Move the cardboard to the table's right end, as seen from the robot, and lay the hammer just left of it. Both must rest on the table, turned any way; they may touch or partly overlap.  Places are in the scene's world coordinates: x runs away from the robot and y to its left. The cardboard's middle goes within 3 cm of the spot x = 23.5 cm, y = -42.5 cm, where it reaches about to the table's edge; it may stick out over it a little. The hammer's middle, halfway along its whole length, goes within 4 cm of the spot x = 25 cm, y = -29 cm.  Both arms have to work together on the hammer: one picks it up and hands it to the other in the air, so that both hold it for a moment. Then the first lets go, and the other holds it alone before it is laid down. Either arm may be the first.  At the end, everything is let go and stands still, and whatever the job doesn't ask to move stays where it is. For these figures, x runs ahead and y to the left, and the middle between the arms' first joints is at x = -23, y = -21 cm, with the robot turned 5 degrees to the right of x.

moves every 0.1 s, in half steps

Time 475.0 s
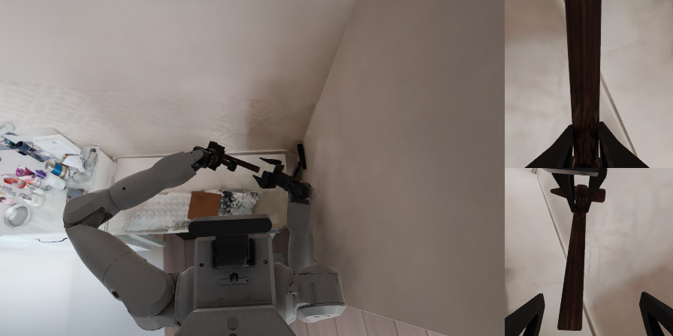C569 R502777360423531556535448578077e542813235 L464782375520588544461548422021e357747302

Re526500499 L498464502504496498490
L500470502504496498490e502504498
L500472502504496498490e502508498
L502476500504496498490
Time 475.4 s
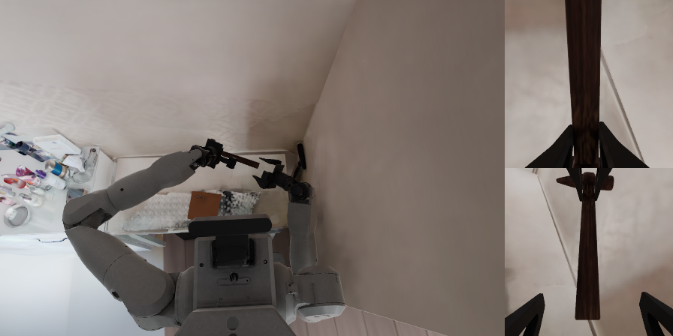C569 R502777360423532555535448578077e544813235 L463778376519586547464551422021e357747302

L502482494502496498490
L500480498
L500482504
L500486506
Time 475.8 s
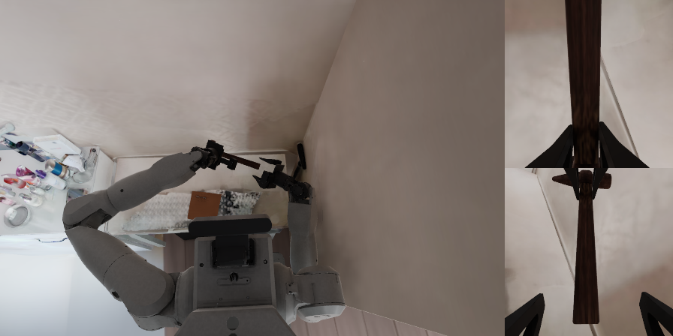C569 R502777360423531555535448578077e545813235 L463777375519586547465551421021e357747302

L502486504
L500486504
L500486506
L500490504
L500494502
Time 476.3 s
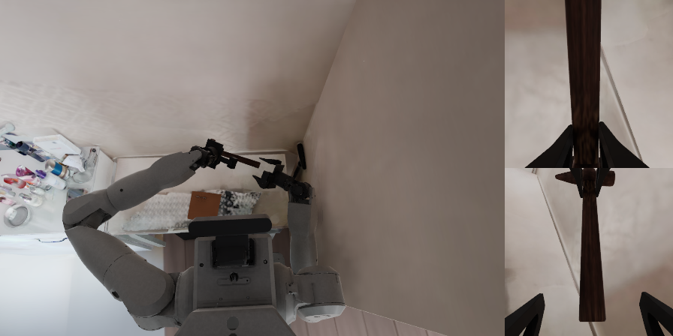C569 R502777360423531555535448578077e545813235 L463775375519586548465552422021e357746302

hold
hold
R481510513500500500488
R469516525500500500488
R467518529500500500494
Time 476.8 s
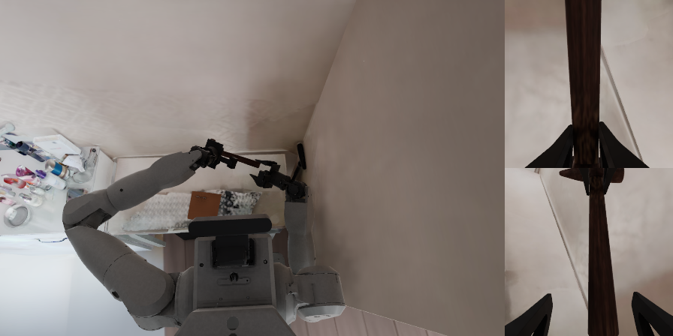C569 R498781361422532554535450579064e544813235 L463775375519586548465552422021e357746302

R483502521
R485500515502500500488e505500516
R483504515502500498488e507500516
R483506515500500498494
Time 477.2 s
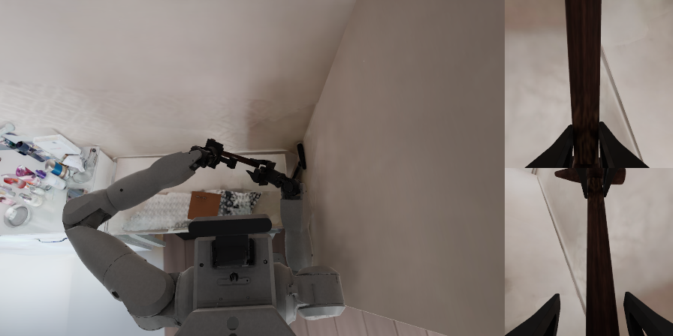C569 R494782364422532555535449579051e543813238 L463775375519586548465552422021e357746302

R491502516
R491502514
R489502512
R489502512
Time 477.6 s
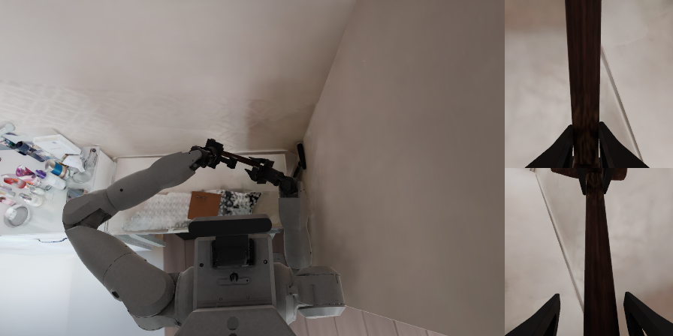C569 R492783366423532555535449579051e543813239 L463775375519586548465552422021e357746302

R489502512e505500512
R494500510e510500510
R498498506500500498460
R502496504502500500460
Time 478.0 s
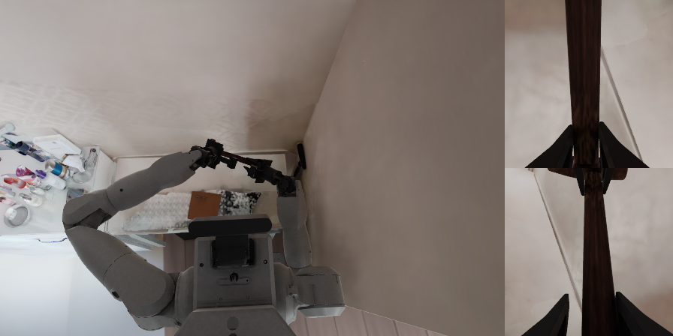C569 R491783367423532555535449579037e544813240 L463775375519586548465551422021e357746302

R502496502502500500464
R500498500500498500475
R500498500500498500475
R500500500500498500475
R498500498
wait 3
L500500500500500500540
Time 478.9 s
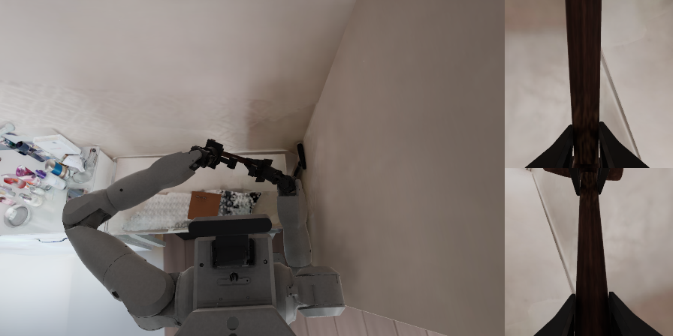C569 R491783368423532555535449578026e544813241 L463775375519586548465551422024e357746302

L500498500500500500540
L498496496500500500533
R502494504 L496496490498500502513
R502492504 L487480469
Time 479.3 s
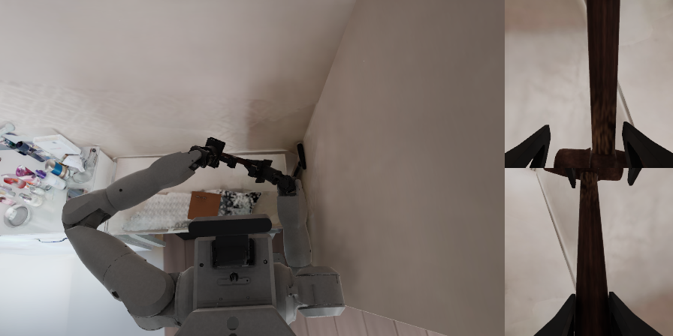C569 R491784368423533554534450579026e544813241 L464772375520585550465553423060e356746301

R502494502 L476462455e479492479
R502494502 L462468448490494490500e464504450
R500496502 L456490448485490477500
L445532437477488473500
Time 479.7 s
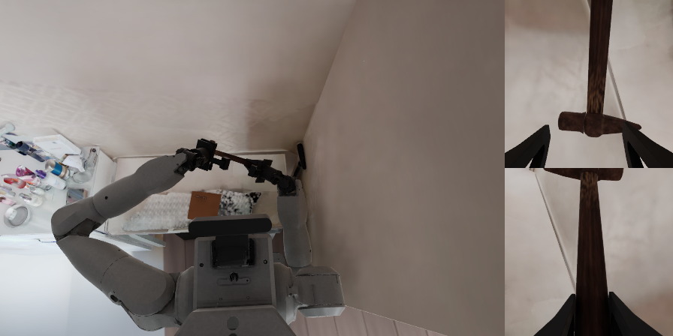C569 R491784368423532555535450579026e544813241 L458762367528583549474555421060e350745293

L437546437477486473500
L437544435477486471500e443508381
L435542431475486469500e442494371
L435552427476486465500e440478361
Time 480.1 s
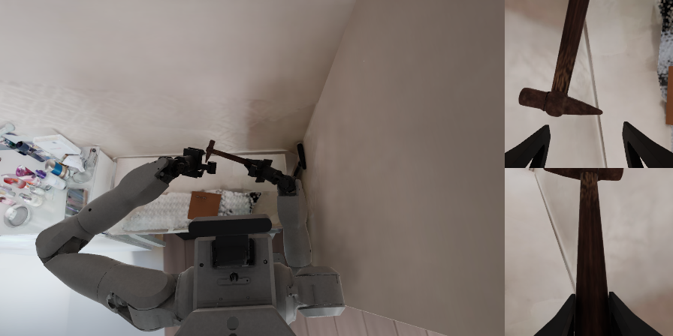C569 R491784368423532555535449579026e544813241 L449766361538581544489551415060e342746277

L431564421474484461500e437458351
L443558431477486469500e447458378
L443568431475486469500e449446378
L445578431475486469500e453436384
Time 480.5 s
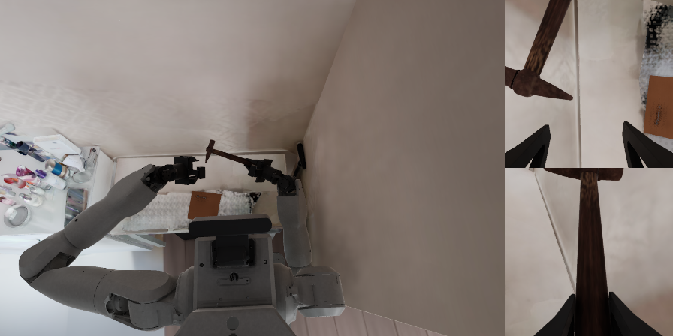C569 R491784368423532555535449579026e544813241 L443771354547578541501546411060e335742262

L457570442479488475500e464444408
L462568446481490479500e471444423
L462576446481490477493e475442431
L462584446481490479493e479442441
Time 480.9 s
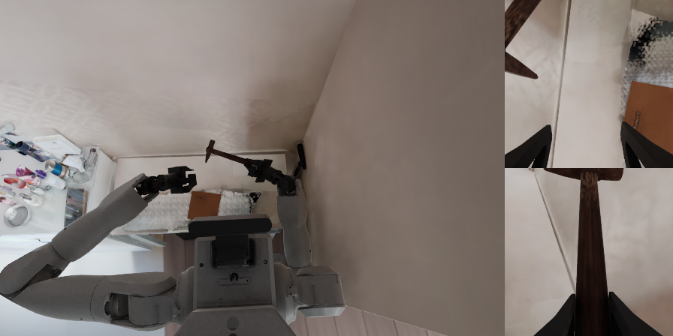C569 R491784368423532555535449579026e544813241 L438780348556573539512539409055e331733250

L466586448481492479500e484448451
L462588450481492479500
L466584454483492481500
L472574459485492483500
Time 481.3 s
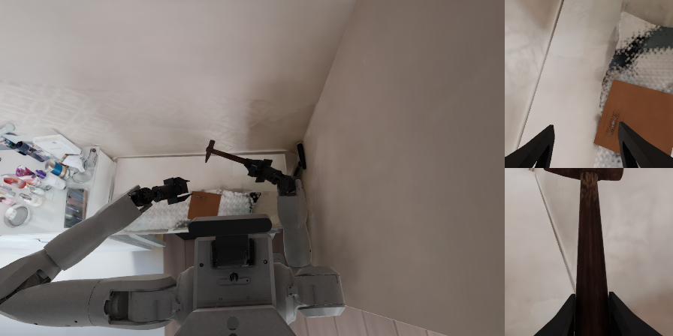C569 R491784368423532555535449579026e544813241 L432794341564567537523529407053e328725243

L472570459485492481493
L472570457485492479493
L472572459485492481500
L472572459485492483500
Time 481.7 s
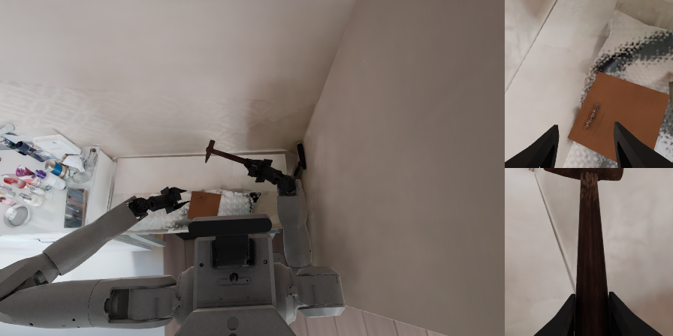C569 R491784368423532555535449579026e544813241 L427806335571560537532519407045e328723240

L474568461487492481500
L478564461487494481500
L483546471488496489500
L489536477490498490493
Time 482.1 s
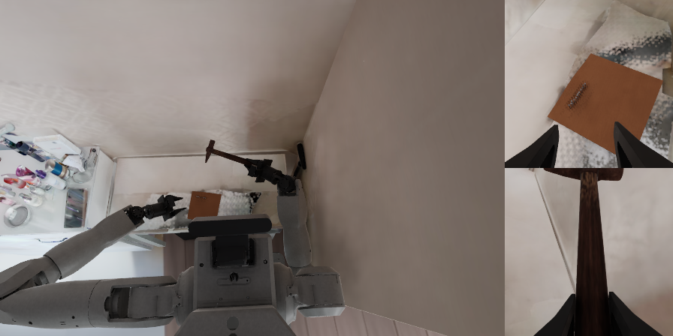C569 R491784368423532555535449579026e544813241 L422816331574556537538511408045e328724238

L493532478493498488493
L493532478492496490500
L491534476492498494500
L495526478494500492500
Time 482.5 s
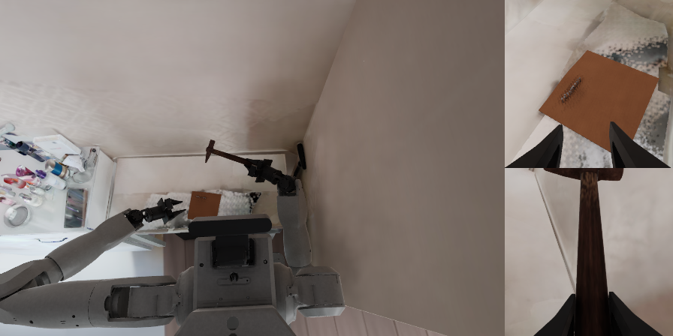C569 R491784368423532555535449579026e544813241 L420820329577551537540507408038e329726238

L497522482494498492500
L497520484492498494500
L497520482492500496500
L499518482494500494500
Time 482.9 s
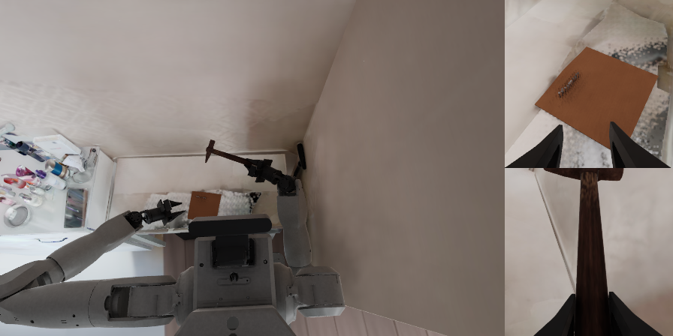C569 R491784368423532555535449579026e544813241 L419822328578549538541504409038e329727237

L499518482496500494500
L501516484
L501510486
L503506488
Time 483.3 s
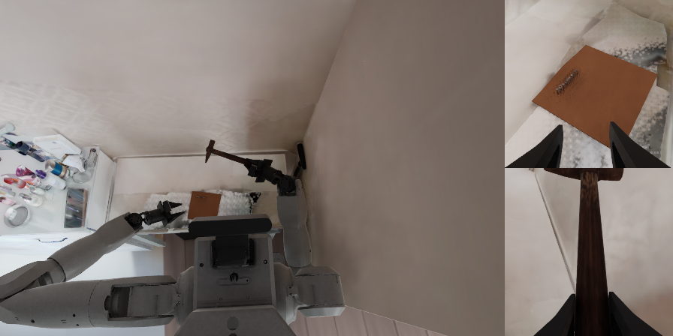C569 R491784368423532555535449579026e544813241 L419824327579548538542503409038e329728237

L503506488
L500506490
L501506488
L500504492
L500502494
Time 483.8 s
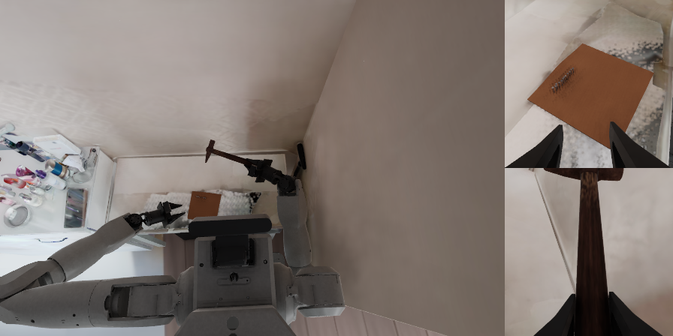C569 R491784368423532555535449579026e544813241 L419824326580548537541501409038e329729237

hold
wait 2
L524520505
L546538510
L549536512
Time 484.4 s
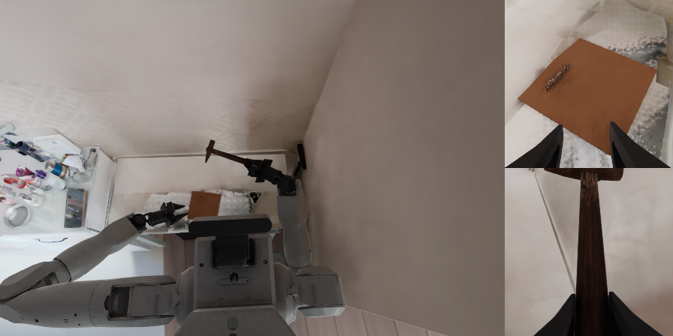C569 R491784368423532555535449579026e544813241 L421828326579549536541501409038e330733237

L553534512
L551538518
L539532518
L525526513
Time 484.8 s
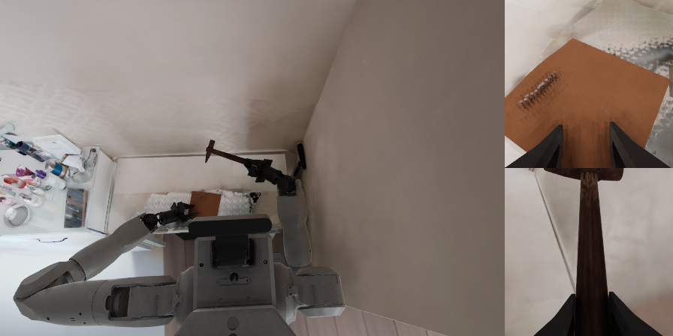C569 R491784368423532555535449579026e544813241 L432836328580548536541500409038e335747237

L510528502
L498522504
L494520504
L500518506498498506500
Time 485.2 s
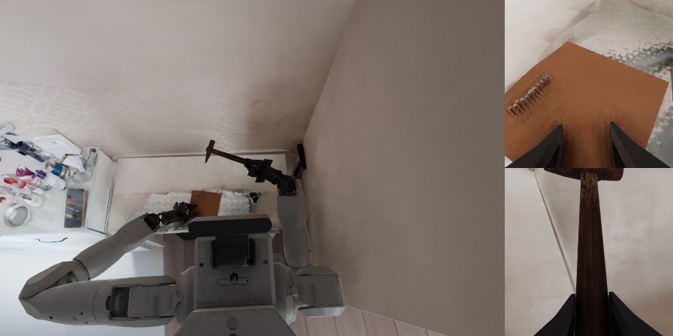C569 R491784368423532555535449579026e544813241 L434837329581545537540501409038e336751237

L510516506498498506500
L526514509498498506500
L538514510
L550514510
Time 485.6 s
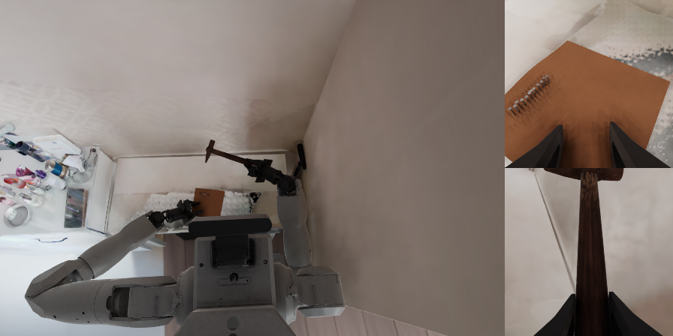C569 R491784368423532555535449579026e544813241 L439837332580546538542502409038e338755239

L556516511
L558514511
L558514509
L556514509e534552504
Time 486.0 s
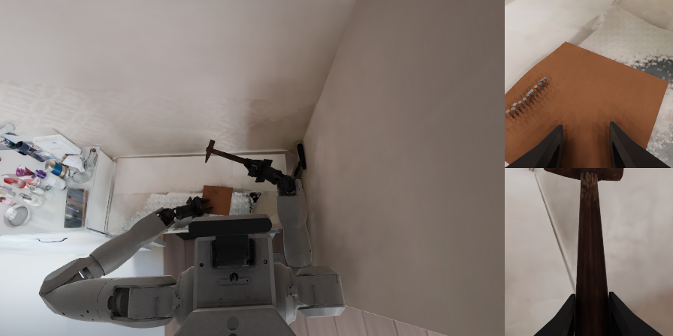C569 R491784368423532555535449579026e544813241 L450837336580546538542502409038e343763241

L556514509e536554504
L558516507
L558514507
L556514511
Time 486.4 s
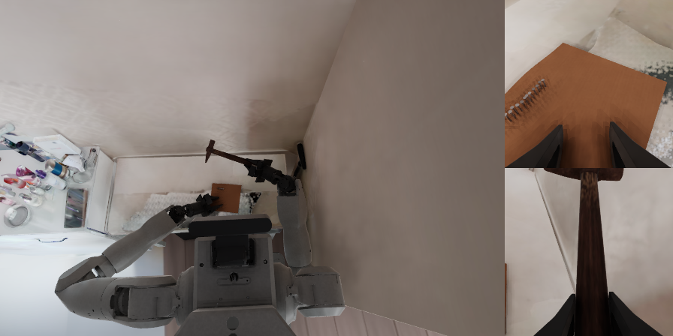C569 R491784368423532555535449579026e544813241 L461837339580546538542502409038e350773243

L555516513
L555516515
L553516514
L551516512
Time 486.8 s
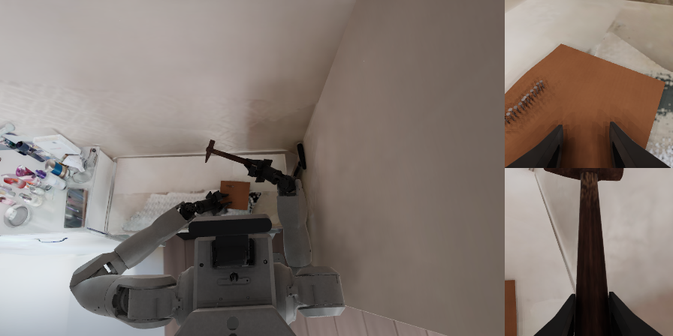C569 R491784368423532555535449579026e544813241 L472837342580546538542502409038e357780247

L551516512
L553516514
L553516514
L553516514e549540512
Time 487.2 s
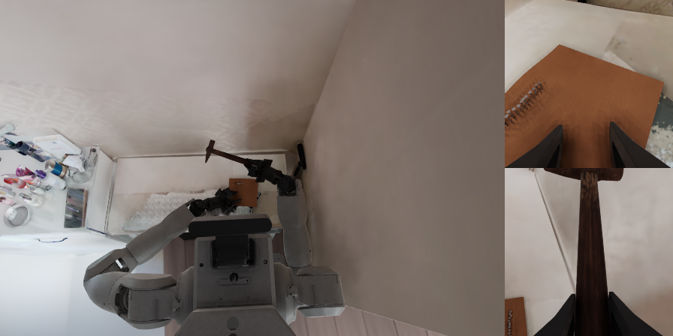C569 R491784368423532555535449579026e544813241 L483837346580546538542502409038e364787251

L551516512e549538512
L554516510
L554516510
L553516514
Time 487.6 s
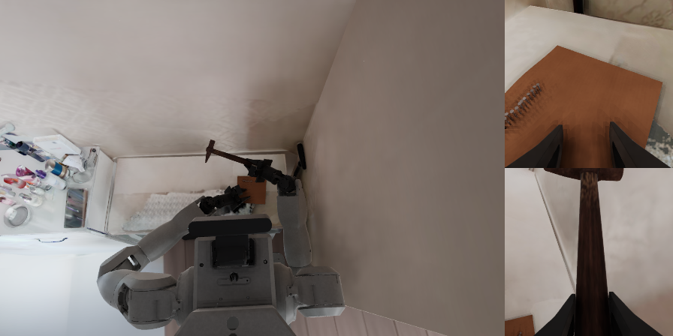C569 R491784368423532555535449579026e544813241 L494837349580546538542502409038e373793254

L553518516
L553516514
L551516514
L551518514
